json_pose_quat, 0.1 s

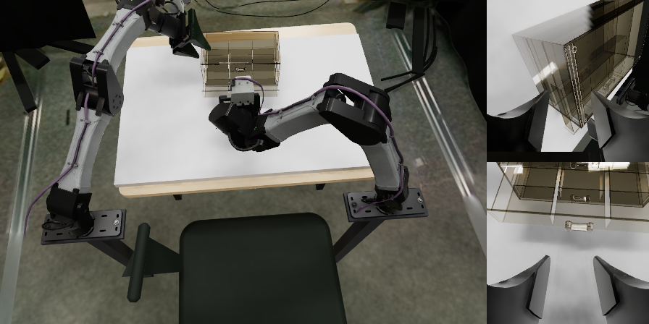R 307 -29 50, 93 2 -36, 2 -100 -1, 56. L 503 73 97, 16 -75 -65, -22 -67 71, 55. Camera -303 -6 921, 45 -2 -89, -7 -100 -1
{"right": {"position": [0.307, -0.029, 0.050], "rotation": [0.011, -0.823, -0.006, -0.567], "gripper": 0.056}, "left": {"position": [0.503, 0.073, 0.097], "rotation": [0.403, 0.905, -0.070, 0.118], "gripper": 0.055}}

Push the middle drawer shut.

{"right": {"position": [0.326, -0.040, 0.055], "rotation": [-0.019, -0.809, 0.012, -0.588], "gripper": 0.055}, "left": {"position": [0.493, 0.080, 0.070], "rotation": [0.372, 0.922, -0.062, 0.088], "gripper": 0.054}}
